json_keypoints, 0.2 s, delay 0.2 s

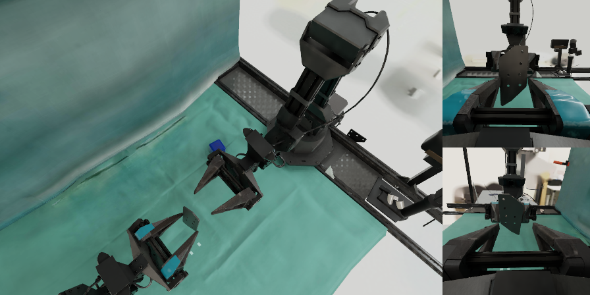R 8 -92 173, 2 99 14, 100 -3 4, 56. L 0 -22 161, 0 -98 21, -100 0 0, 46. Camera -119 -17 689, 34 -31 -89, -68 -74 0
{"right": {"points": [5.1, -210.5, 155.8, -30.3, -90.7, 171.1, 45.4, -92.7, 174.5]}, "left": {"points": [0.6, 95.4, 136.6, -32.8, -21.9, 161.4, 33.2, -22.1, 161.3]}}

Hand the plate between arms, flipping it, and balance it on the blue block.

{"right": {"points": [1.9, -196.7, 154.0, -35.2, -78.4, 175.8, 41.1, -79.4, 177.7]}, "left": {"points": [3.0, 96.2, 136.9, -24.6, -21.1, 162.1, 30.3, -21.1, 162.2]}}
